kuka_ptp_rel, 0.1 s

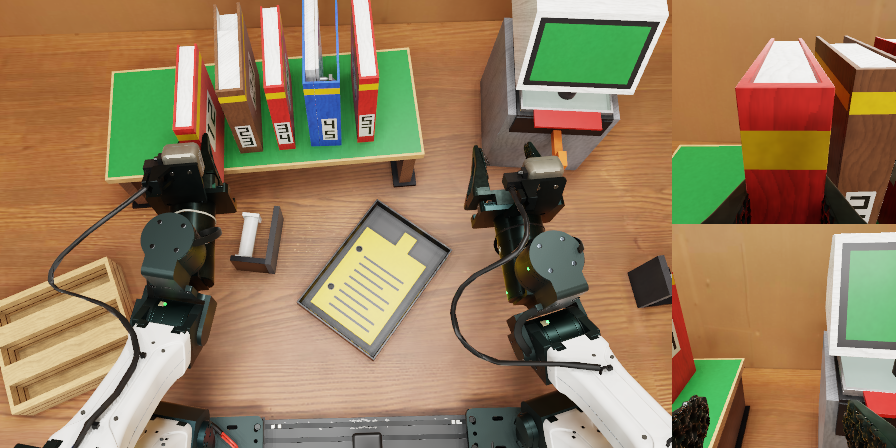R joints 16 60 17 42 13 0, 344 -193 253, 100 5 -1, 5 -100 1, 66. L joints -11 68 23 41 -13 -1, 374 214 255, 100 3 -5, 4 -100 1, 26. Camera 16 22 931, 34 1 -94, -3 -100 -2

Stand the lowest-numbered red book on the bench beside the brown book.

R: GRIP(66.0)
L: PTP_REL {A1 0.33, A2 3.98, A3 2.22, A4 1.76, A5 0.22, A6 0.04}
L: GRIP(0.0)
